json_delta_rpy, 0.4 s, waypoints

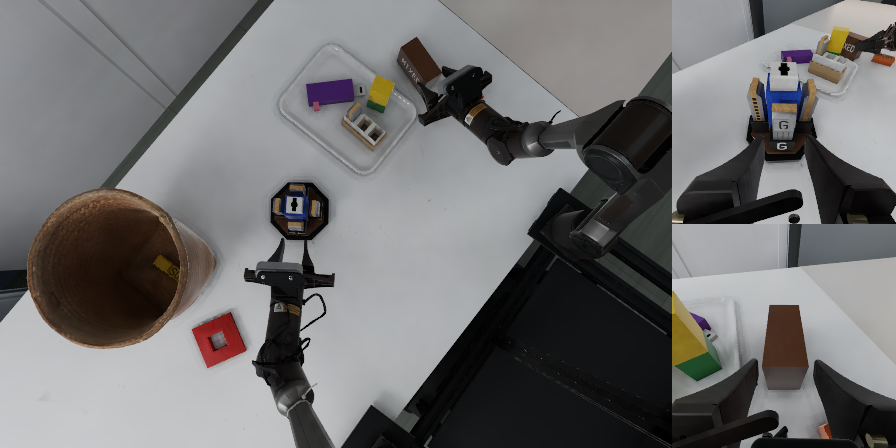R 408 -368 55, 83 -25 -50, -29 -96 0, 58. L 410 80 97, 50 -70 -50, -81 -58 0, 42. Camera 335 44 938, 5 -6 -100, -77 -64 0

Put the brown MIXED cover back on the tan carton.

{"right": {"position": {"x": 16.2, "y": -2.6, "z": -12.6}, "rotation": {"roll": 0.4, "pitch": 0.5, "yaw": -0.2}}, "left": {"grip": 0.43}}
